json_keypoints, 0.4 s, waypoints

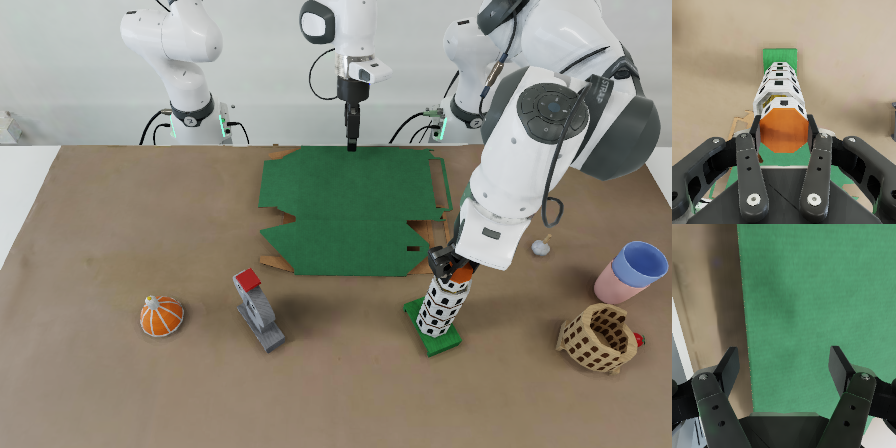R 240 37 92, 34 -1 -94, 94 -2 34, 75. L 689 184 246, -4 -3 -100, 35 -94 1, 48. Camera 1045 -31 878, -58 3 -81, 2 100 2
{"right": {"points": [199.1, 38.0, 205.1, 195.4, 38.0, 76.1, 284.8, 36.1, 108.6]}, "left": {"points": [693.7, 187.6, 365.9, 700.8, 152.8, 246.4, 677.2, 216.1, 245.7]}}

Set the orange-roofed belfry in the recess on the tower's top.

{"right": {"points": [198.9, 38.1, 205.0, 195.4, 38.0, 76.0, 284.4, 36.2, 108.4]}, "left": {"points": [687.7, 190.4, 359.0, 688.9, 175.7, 239.1, 679.0, 202.1, 239.1]}}
